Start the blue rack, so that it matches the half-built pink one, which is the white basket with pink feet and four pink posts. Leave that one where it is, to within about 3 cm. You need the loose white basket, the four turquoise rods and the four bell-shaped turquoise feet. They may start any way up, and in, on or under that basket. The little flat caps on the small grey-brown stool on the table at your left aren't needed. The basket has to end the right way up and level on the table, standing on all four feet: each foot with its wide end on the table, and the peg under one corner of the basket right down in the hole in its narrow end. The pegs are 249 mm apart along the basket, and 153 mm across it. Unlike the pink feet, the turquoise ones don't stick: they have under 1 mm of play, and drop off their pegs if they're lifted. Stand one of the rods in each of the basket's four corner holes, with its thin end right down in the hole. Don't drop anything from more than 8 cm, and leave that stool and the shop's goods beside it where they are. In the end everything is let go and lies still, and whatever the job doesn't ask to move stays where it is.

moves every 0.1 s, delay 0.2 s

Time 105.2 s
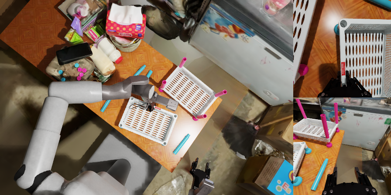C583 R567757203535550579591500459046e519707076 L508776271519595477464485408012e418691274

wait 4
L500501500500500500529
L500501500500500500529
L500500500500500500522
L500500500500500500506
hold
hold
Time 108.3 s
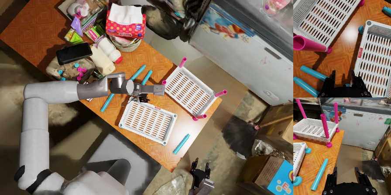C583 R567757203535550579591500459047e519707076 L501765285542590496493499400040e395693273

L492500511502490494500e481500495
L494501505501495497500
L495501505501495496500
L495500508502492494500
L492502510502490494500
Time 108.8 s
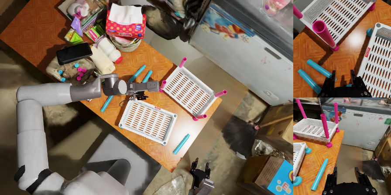C583 R567757203535550579591500459047e519707076 L499764290550586505506502400040e388694271

L495502504501495497500
L495502504501495497500
L495502508502492495500
L492504510502491494500
L495504504501495496500e492498497
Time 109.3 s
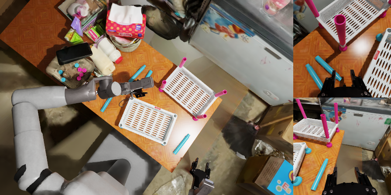C583 R567757203535550579591500459047e519707076 L497765296556581516520506402040e382696268

L495505504501495497500
L495504508502493495500
L493506509501491495500
L494506505500494497500
L496506505501495496500
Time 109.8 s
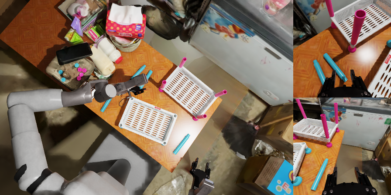C583 R567757203535550579591500459047e519707076 L494766301561575527534507406040e377697266

L495506509502493495500
L492509509502492495500
L494507507501493496500
L493508507501493496500
L494507509502492495500
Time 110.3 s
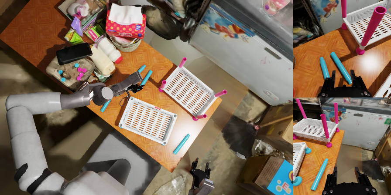C583 R567757203535550579591500459047e519707076 L491769305563568538546506412040e375699263

L494509509502492496500
L496508507501494496500
L497506506501495496500
L496506506501495497500
L497506505501495497500
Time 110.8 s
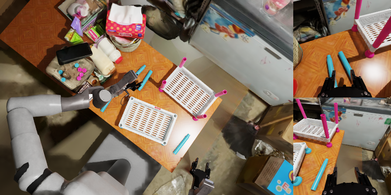C583 R567757203535550579591500459047e519707076 L488772311562561548558505419040e374702261

L497505504501495497500
L497505503500496497500
L498504503500497498500
L499504503501497499500
L500503502501497498500
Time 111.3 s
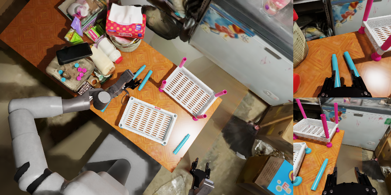C583 R567757203535550579591500459047e519707076 L486774314561557555565503424040e374704260

L499503502500498498500
L498503503500498498500
L499503503500497498500
L499504502500497498500
L500503501501498498500
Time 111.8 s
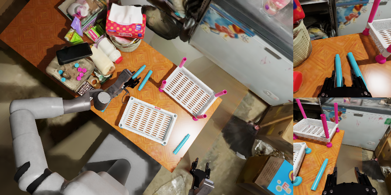C583 R567757203535550579591500459047e519707076 L485775316560554559569502427040e375706259

L499503502501498499500
L499504502500497499500
L499503502500497498500
L499503502500498498500
L499503502500498498500
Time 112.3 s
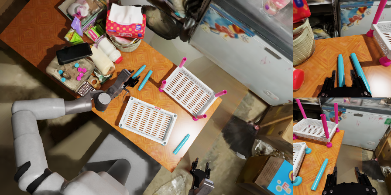C583 R567757203535550579591500459047e519707076 L484776318559552563572501431040e375707259

L500502501
hold
hold
hold
hold
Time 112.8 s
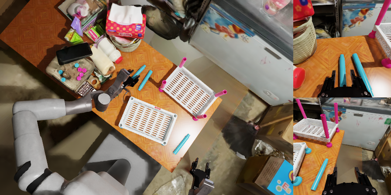C583 R567757203535550579591500459047e519707076 L484776319558550564574500433040e376709258

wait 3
L504508506e507507499
L512524515501499500500e520519497
L512529516e523521496
L506518508e513511497
L501504503
hold
hold
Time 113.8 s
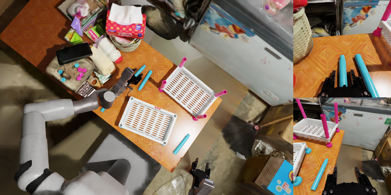C583 R567757203535550579591500459047e519707076 L488785323558550565575501433040e382715257

hold
L501500500500501499494
L500500500500501499494
L498501500500500500488
L499500500500500501488
L499500500501500500488
L500499500501500500488
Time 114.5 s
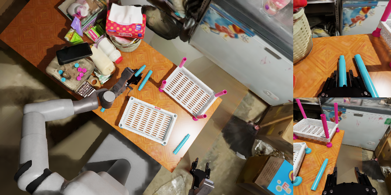C583 R567757203535550579591500459047e519707076 L488785323558549565574500433029e382715257

L500501500500500500488
L500501500500500500490
L500501500500500500494
L503497499500501501494e501498502
L512486499501504501494e502493506
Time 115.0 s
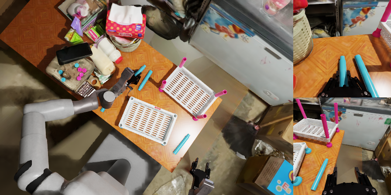C583 R567757203535550579591500459047e519707076 L488784323558549565574500433019e383714258

L523470497503509501504e503486512
L533453496506513502500e504478517
L535442494508515504500e504472521
L535435490510516505500e503466521
L529433487511517506500e501462520
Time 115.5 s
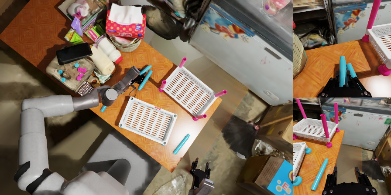C583 R567757203535550579591500459047e519707076 L497773321564549559564507424019e383708262

L521435484511517508500e498459517
L512439484512515510500e496458514
L504443483512513510500e494459510
L498449484512511510500e492462506
L492457485511509510500e490466502
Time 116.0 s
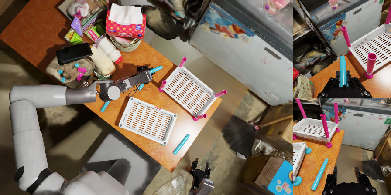C583 R567757203535550579591500459047e519707076 L507744314571552548537530412019e383689271

L490464487509507509500e490470500
L489471489508505507500e491476498
L491478492506503505500e492483498
L495487495503502503500e495490498
L499493498e498496499
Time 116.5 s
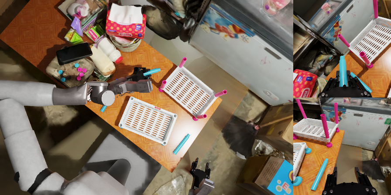C583 R567757203535550579591500459047e519707076 L502727307568556547520548415019e378675271

L500497499
L500498499
L501498499
L501498499
L501498499
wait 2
